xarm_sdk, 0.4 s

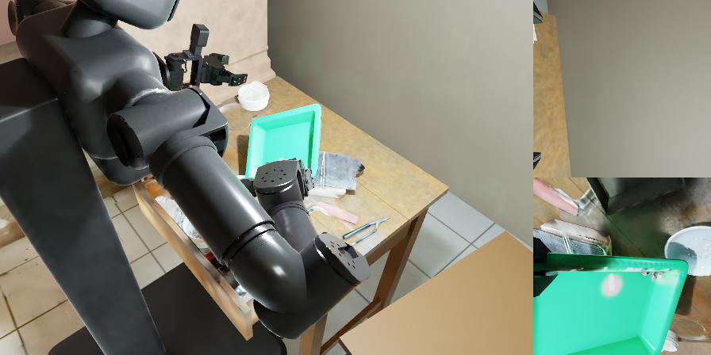R 350 -167 158, 65 45 -62, 28 61 74, 4. L 466 220 228, 96 -15 -25, -16 -99 0, 107. Camera -188 -701 920, 44 54 -72, 77 -63 0
right.set_servo_cartesian([350.1, -167.3, 158.2, 129.9, 15.7, 137.4])
right.set_gripper_position(29)
left.set_servo_cartesian([466.1, 220.2, 228.0, 179.3, -75.6, -8.5])
left.set_gripper_position(850)

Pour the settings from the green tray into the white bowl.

right.set_servo_cartesian([341.0, -162.8, 154.6, 127.1, 19.4, 136.6])
right.set_gripper_position(0)
